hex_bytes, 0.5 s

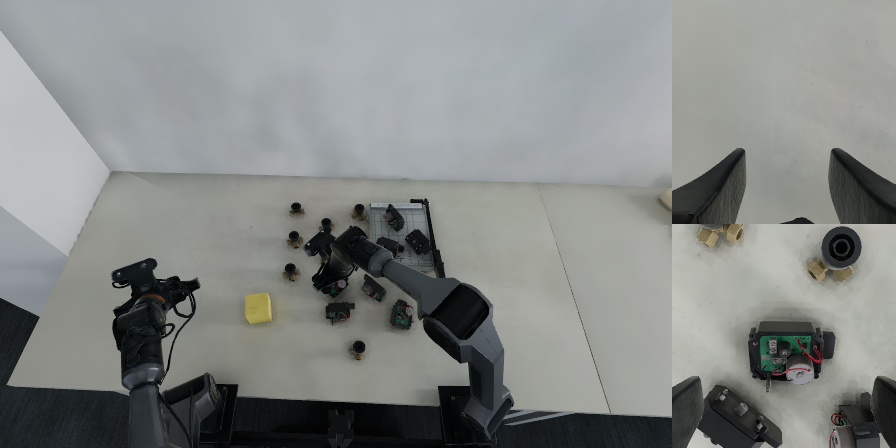R -1 863 404, -13 98 17, 72 -2 69, 93. L -382 754 321, -27 74 62, 92 1 40, 45. Camera 937, 0 84 54, 100 0 0

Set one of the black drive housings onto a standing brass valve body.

80080080080080080012078E81D7E37DE7CB7E18AF
